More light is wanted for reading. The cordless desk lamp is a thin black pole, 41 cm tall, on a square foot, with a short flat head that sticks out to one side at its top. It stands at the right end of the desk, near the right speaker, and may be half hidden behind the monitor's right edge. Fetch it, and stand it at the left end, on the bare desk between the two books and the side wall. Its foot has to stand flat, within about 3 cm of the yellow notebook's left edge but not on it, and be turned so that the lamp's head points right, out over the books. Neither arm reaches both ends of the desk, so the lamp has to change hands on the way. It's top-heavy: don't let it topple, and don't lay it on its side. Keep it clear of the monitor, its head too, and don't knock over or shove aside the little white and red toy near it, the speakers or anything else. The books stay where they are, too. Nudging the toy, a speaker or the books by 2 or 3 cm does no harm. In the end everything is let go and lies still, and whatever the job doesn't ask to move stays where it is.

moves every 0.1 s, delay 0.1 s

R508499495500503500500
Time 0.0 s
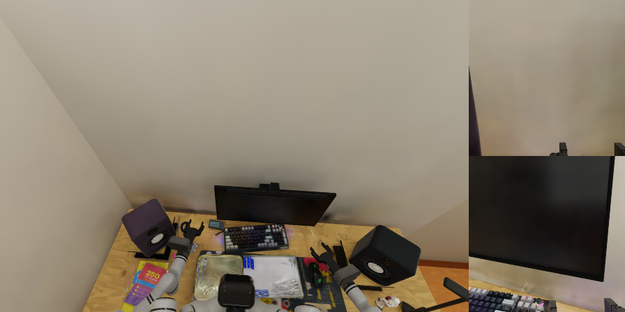C547 R608776347467529590594499534062e586762254 L449774378518525595598500482062e397749260

R516498489500507500500
R524497484501511500500
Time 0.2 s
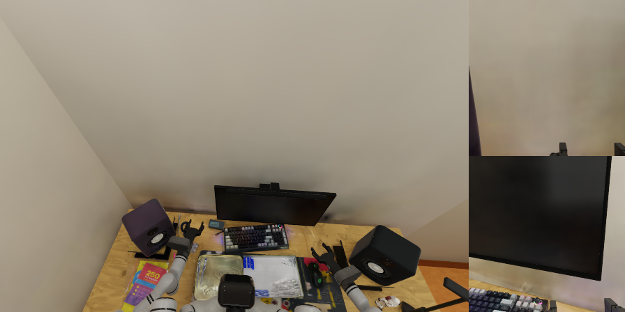C547 R610776345470529591595499532062e586762253 L449774378518525595598500482062e397749260

R526498481501512500500
R528498479500513500500
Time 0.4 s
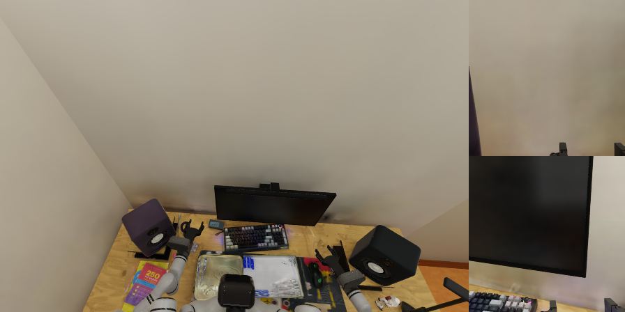C547 R615775342477528593597498524062e584763251 L449774378518525595598500482062e397749260

R529497479500513500500
R529497479501513500500
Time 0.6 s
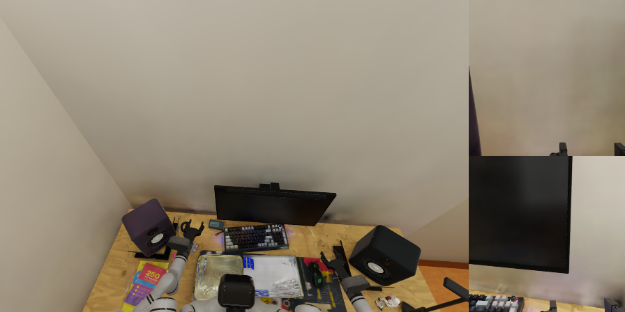C547 R621775338486528595599498515062e582763249 L449774378518525595598500482062e397749260

R528497479501513500500
R528497479500513500500
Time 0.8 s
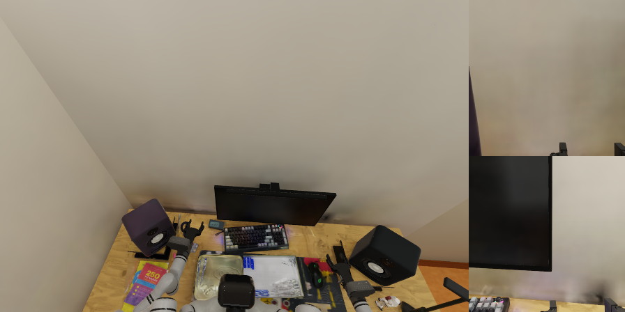C547 R627774334495527596600498506062e581763247 L449774378518525595598500482062e397749260

R528497479500513499500
R529498479500513499500
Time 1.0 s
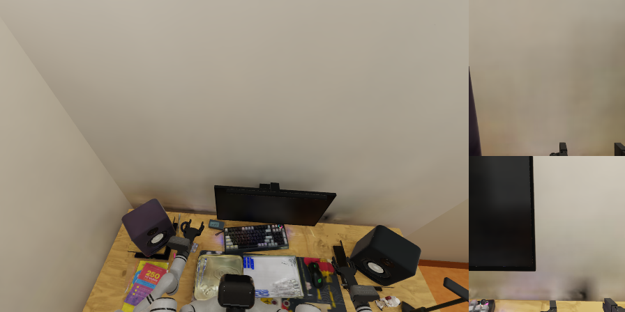C547 R633773330504527596600498496062e579763245 L449774378518525595598500482062e397749260

R529498479501513500500
R529497479501513500500
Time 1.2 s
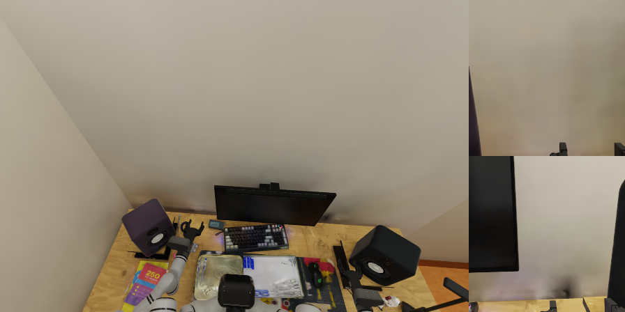C547 R639772326513527595599497487062e578763244 L449774378518525595598500482062e397749260

R528498479500513500500e492499491
R528498479500513499500e492499491
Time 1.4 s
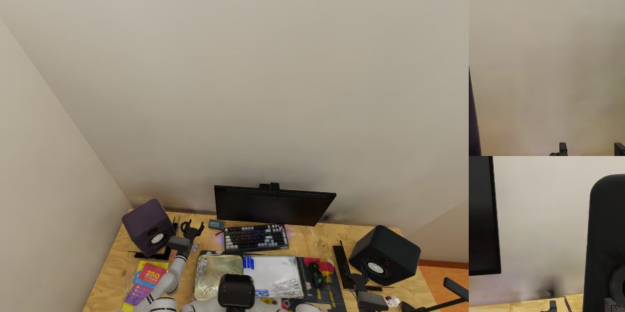C547 R646771322522526594597497478062e576764243 L449774378518525595598500482062e397749260

R528497478500513499500
R528497478500513500500
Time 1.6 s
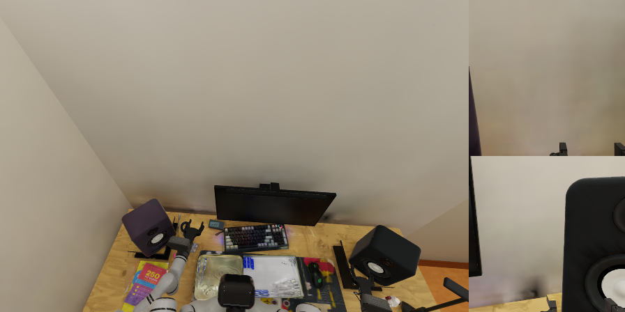C547 R652771318531526592595497469062e575763241 L449774378518525595598500482062e397749260

R529497478500513499500
R528498479500513499500
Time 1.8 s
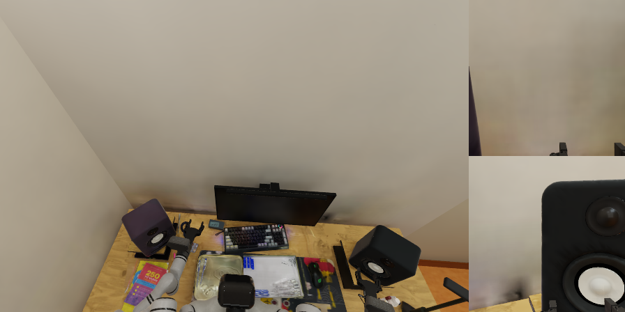C547 R658770314540525588592496460062e574763241 L449774378518525595598500482062e397749260

R528498479500513500500
R528497479500513500500
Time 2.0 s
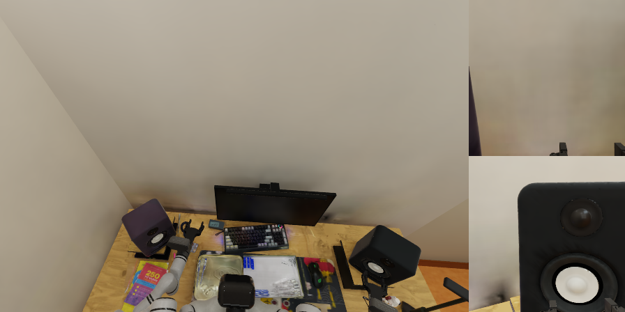C547 R664770310548525584587496451062e573764241 L449774378518525595598500482062e397749260

R529496480500513499500
R528496480500513499500
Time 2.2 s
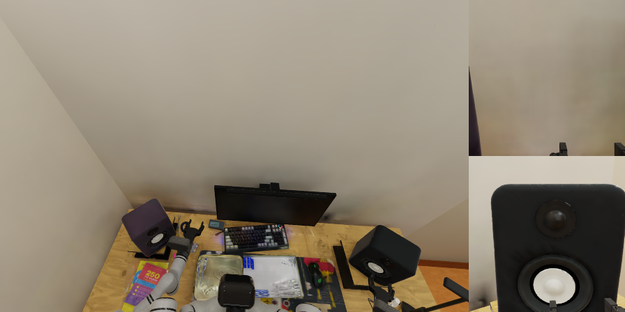C547 R670769306556525579582496443062e573764242 L449774378518525595598500482062e397749260

R528496480500513499500
R529497481500513499500
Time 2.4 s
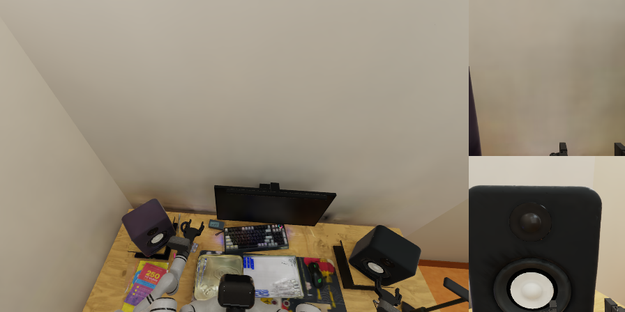C547 R676768302563525573576496436062e573764243 L449774378518525595598500482062e397749260

R529497481500513499500
R529495482500513498500
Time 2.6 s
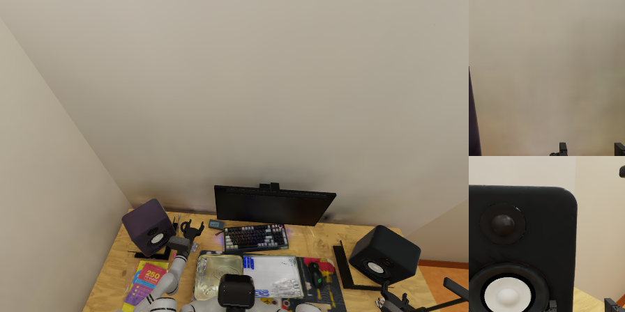C547 R682768298570525567570496429062e574765244 L449774378518525595598500482062e397749260

R530494482500513498500
R530495483500513499500e509499505
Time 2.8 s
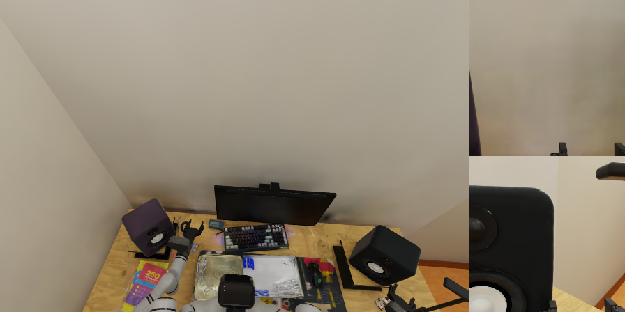C547 R689767294577524560562495422062e575765246 L449774378518525595598500482062e397749260

R530495483499513499500e510498506
R517497490499507499500
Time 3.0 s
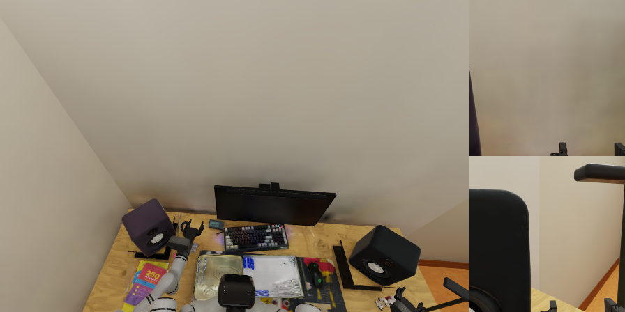C547 R695766290582524552554495416062e576765247 L449774378518525595598500482062e397749260

R515497493500506499500
R518498490500508500500
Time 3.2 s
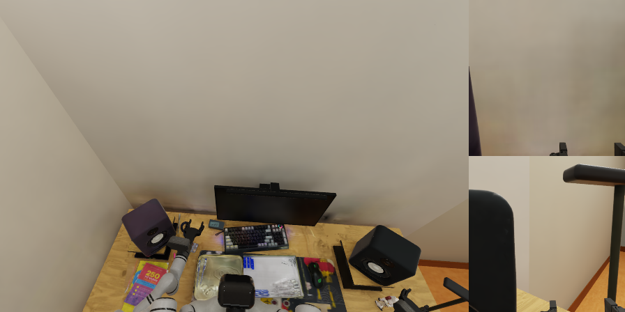C547 R699766288585523546549495413062e578764249 L449774378518525595598500482062e397749260

R518496492499507499500
R512497495499505499500
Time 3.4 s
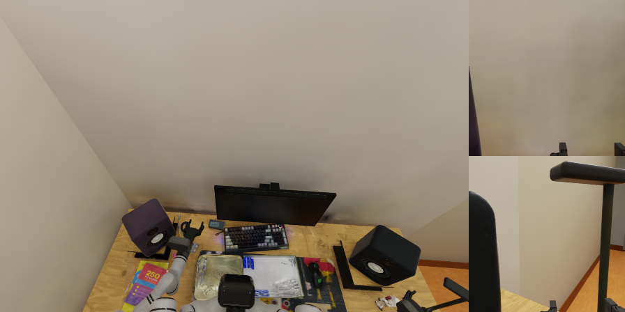C547 R702765287587523543545494411062e579764250 L449774378518525595598500482062e397749260

R510498495500504499500
R510498495500504499500
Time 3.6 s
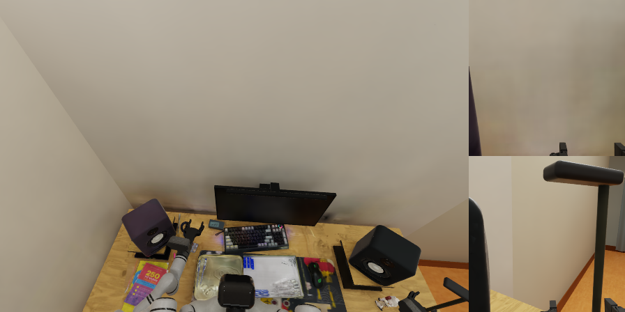C547 R705765286589523540542494409062e581764252 L449774378518525595598500482062e397749260

R509498495500504500500
R508498497500503500500
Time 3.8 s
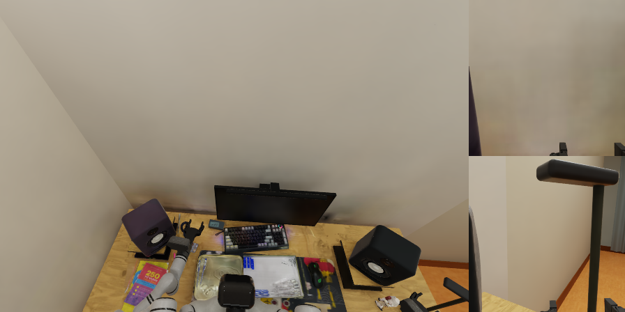C547 R707765285590523537539494408062e582764253 L449774378518525595598500482062e397749260

R507499497500503500500
R507499497
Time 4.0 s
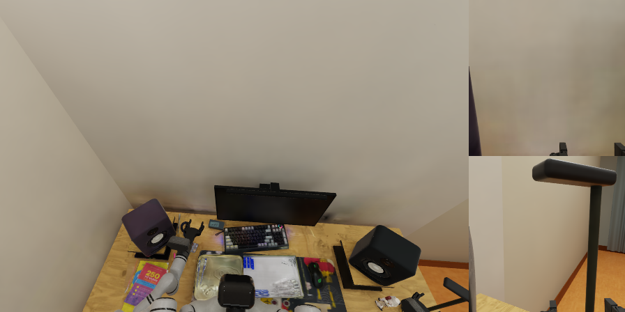C547 R708764284591523535537494407062e582764254 L449774378518525595598500482062e397749260

R507499497500503500500
R505498497
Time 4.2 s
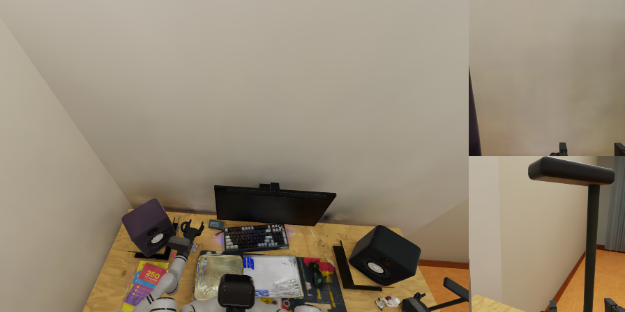C547 R709765283591523533536494407062e583764255 L449774378518525595598500482062e397749260

R502499500
hold
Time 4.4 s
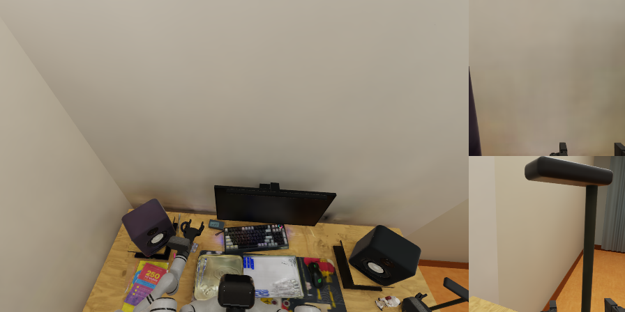C547 R710764283592523532535494406062e584764256 L449774378518525595598500482062e397749260

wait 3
R507499495
R512499490
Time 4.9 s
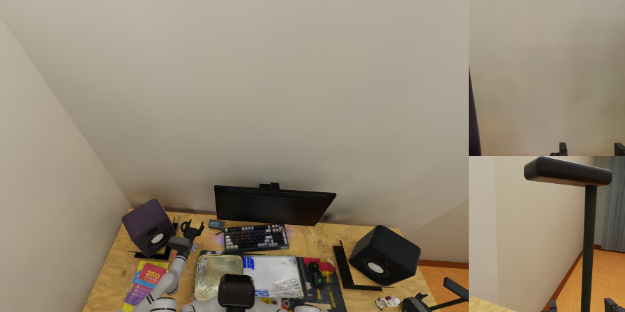C547 R711764283592523532534494406062e584763256 L449774378518525595598500482062e397749260

R518498494
R520498501500500499500
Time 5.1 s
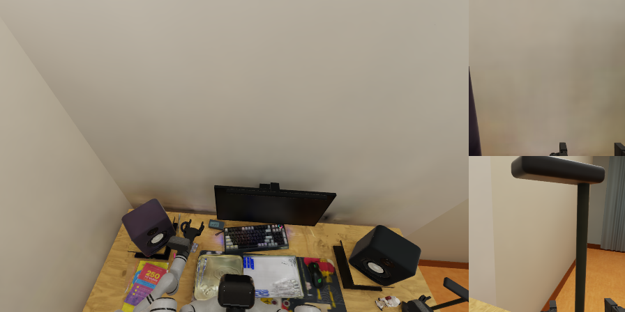C547 R714765281592523532534494406062e587762255 L449774378518525595598500482062e397749260

R518497505
R512497504
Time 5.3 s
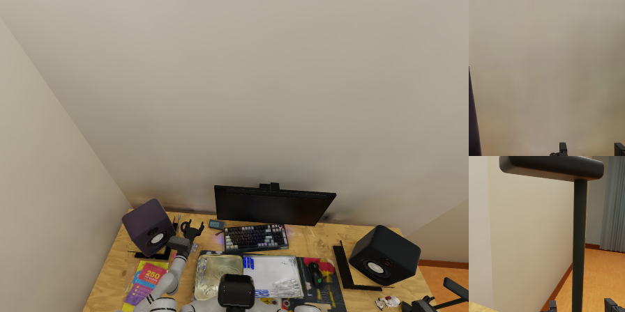C547 R718765281592523532534494406062e590760255 L449774378518525595598500482062e397749260

R509497504
R509498505
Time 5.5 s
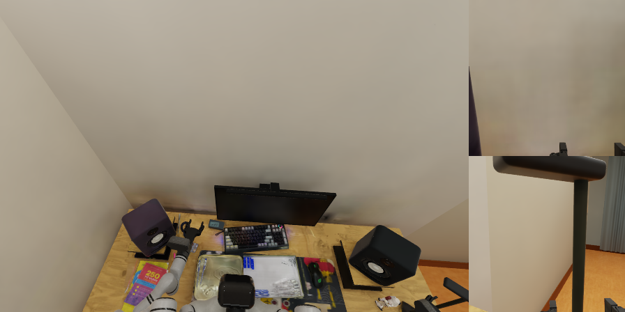C547 R720764281592522532534494406062e592759255 L449774378518525595598500482062e397749260

R508499505
R507499504
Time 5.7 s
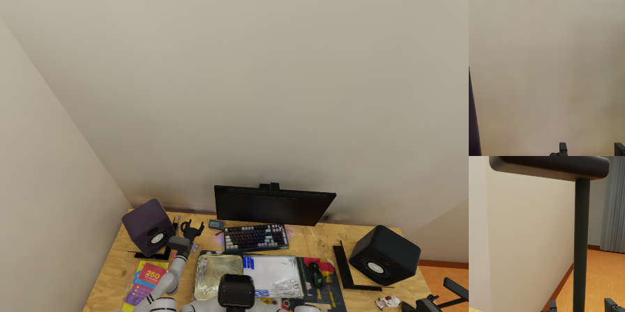C547 R722764282592522532534494406062e594758256 L449774378518525595598500482062e397749260

R507499504
R507498504
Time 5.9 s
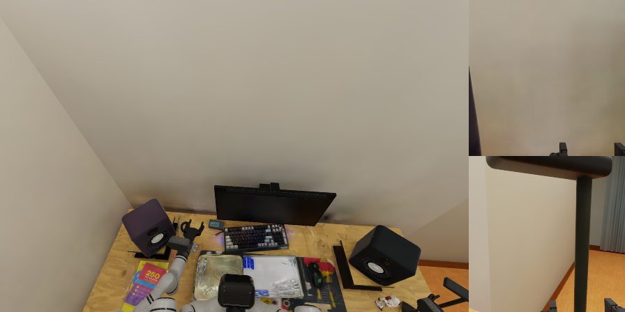C547 R723764282592523532534494406062e594757256 L449774378518525595598500482062e397749260

R506499504
R503499503
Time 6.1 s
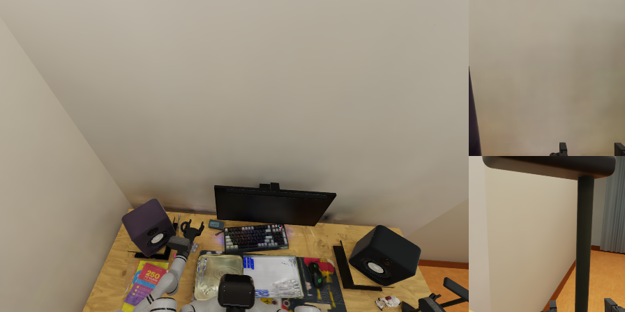C547 R725764283592522532534494406062e596757256 L449774378518525595598500482062e397749260

R501499503
R500500502
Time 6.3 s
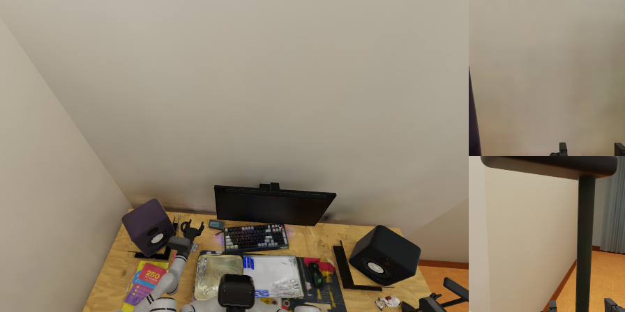C547 R725764283592522532534494406062e596756256 L449774378518525595598500482062e397749260

hold
hold
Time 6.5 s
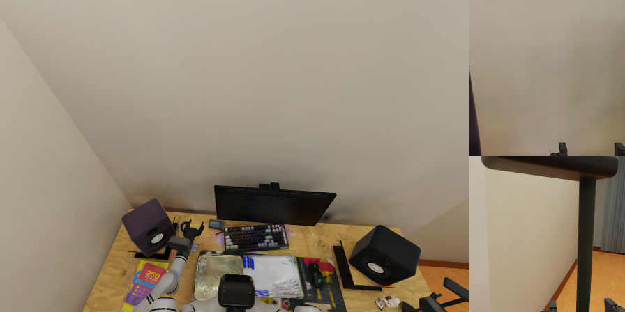C547 R725764283592522532534494406062e596756256 L449774378518525595598500482062e397749260

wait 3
R500500501500500500460
R500500500500500500460
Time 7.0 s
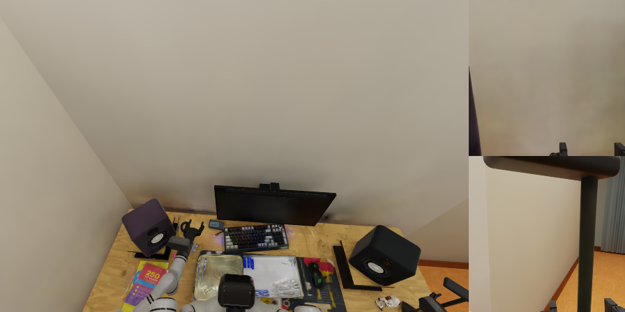C547 R725764284592522532534494406056e596756256 L449774378518525595598500482062e397749260

R500500500500500500460
R500500500500500500469
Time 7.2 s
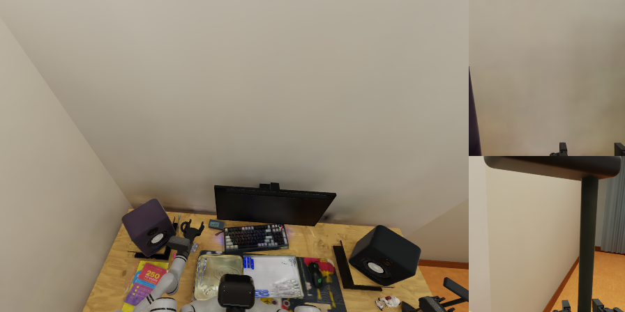C547 R725764284592522532534494406025e596756256 L449774378518525595598500482062e397749260

R500500500500500500481
R500500500500500500488
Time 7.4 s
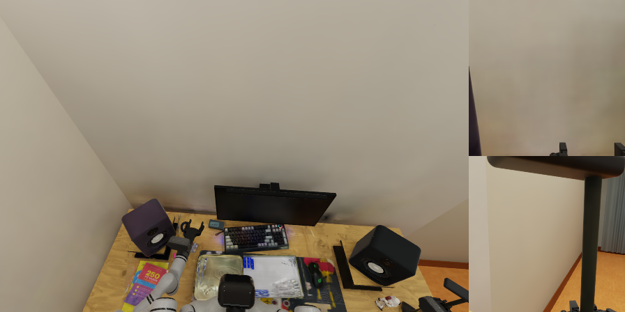C547 R725764284592522532534494406013e596756256 L449774378518525595598500482062e397749260

R500500500500500500488
R500500500500500500488
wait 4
R500491497
R499482494
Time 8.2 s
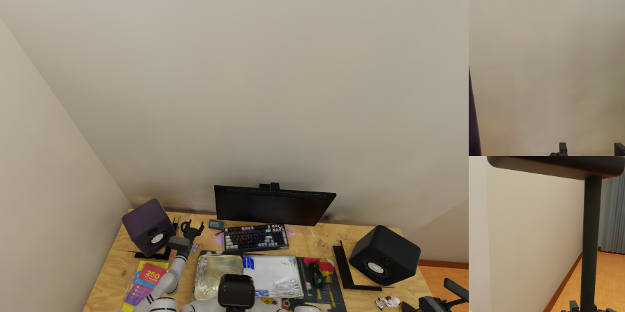C547 R725764284592523532534494406013e596756256 L449774378518525595598500482062e397749260

R496474484500496499490
R494467476500493497490
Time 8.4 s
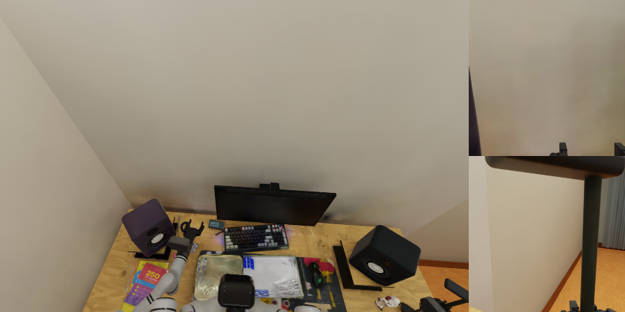C547 R724763283591525534536494407013e597755254 L449774378518525595598500482062e397749260

R491469469501492497490
R486474471501490498490
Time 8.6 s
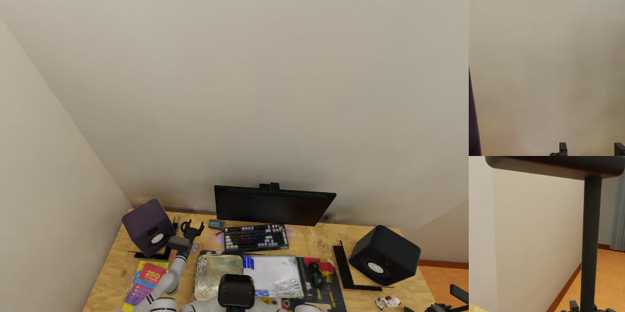C547 R722758278589524539542494409013e597753247 L449774378518525595598500482062e397749260

R481480472501489498490
R478482474501488498490
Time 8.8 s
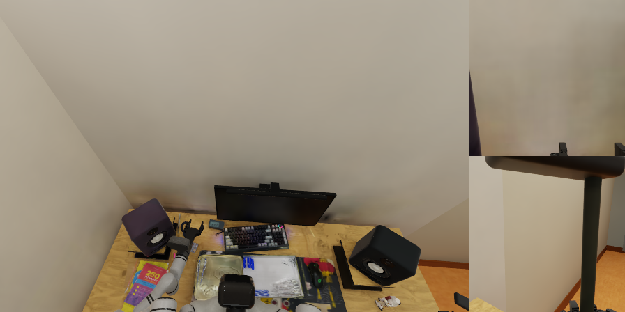C547 R719755272585524546549493413013e597750240 L449774378518525595598500482062e397749260

R474484480502487499490
R471484484502486498490
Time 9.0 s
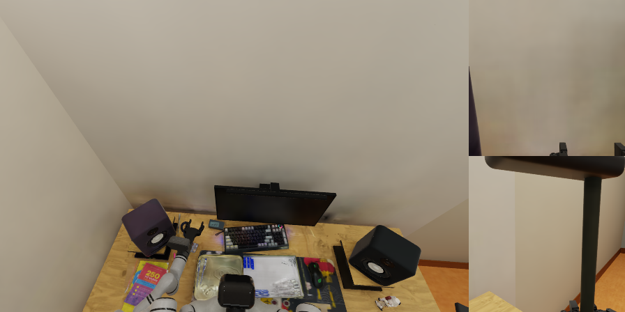C547 R713754267580524554557493418013e597747234 L449774378518525595598500482062e397749260

R468486490502486498490
R467487494502486499490
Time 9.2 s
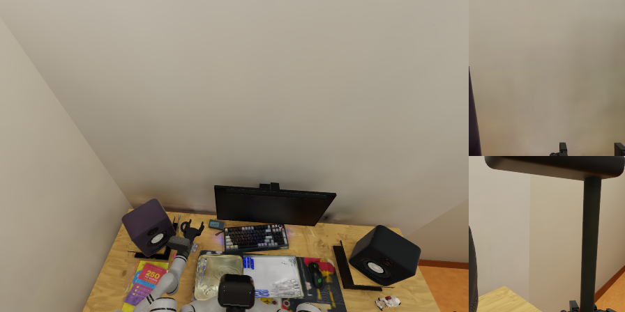C547 R707753264574524563566494425013e596744230 L449774378518525595598500482062e397749260

R467488499501486498490
R467487502501487498490
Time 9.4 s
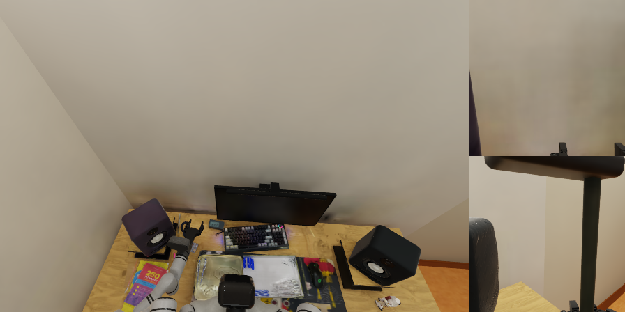C547 R699753263567524570573494432013e596741227 L449774378518525595598500482062e397749260

R467488506502487498490
R467489508501487498490
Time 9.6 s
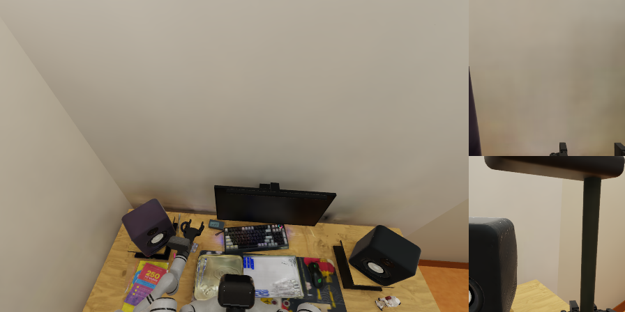C547 R692753263560524576579494439013e596739224 L449774378518525595598500482062e397749260

R467489510501488498490
R467489512502489498490
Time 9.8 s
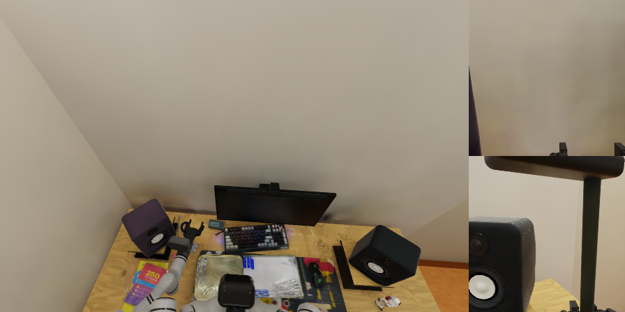C547 R685752265553524582585494447013e595738223 L449774378518525595598500482062e397749260

R468492513502489499490
R468493514501490499490
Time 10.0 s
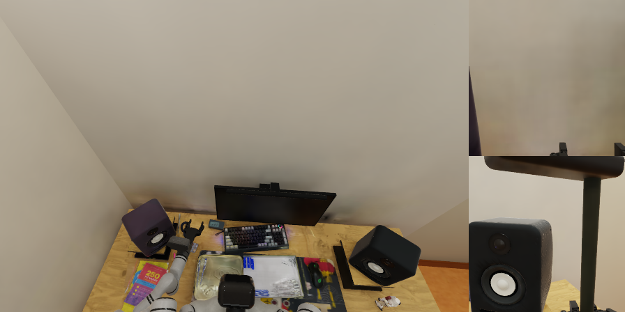C547 R678751267546524586589494454013e594738222 L449774378518525595598500482062e397749260

R468493515501490498490
R467494516501490498490
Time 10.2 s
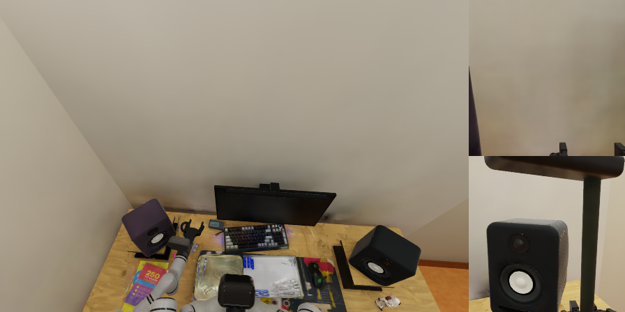C547 R671751270540524589592494461013e593739222 L449774378518525595598500482062e397749260

R468494517501490499490
R469494518502490499490
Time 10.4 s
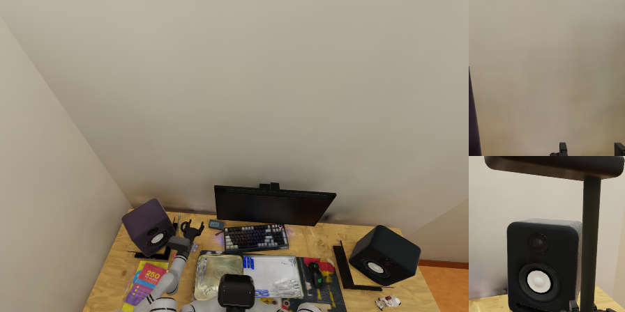C547 R664751273533524591594494467013e591741222 L449774378518525595598500482062e397749260

R469495518502490499490
R469494519501490499490
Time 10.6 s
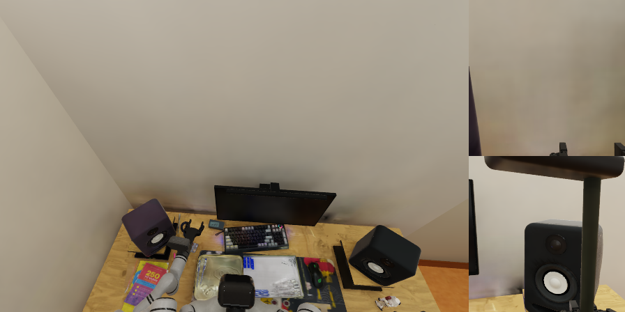C547 R657751276527523594596494474013e590742222 L449774378518525595598500482062e397749260

R469494520501491499490
R469495521502491499490
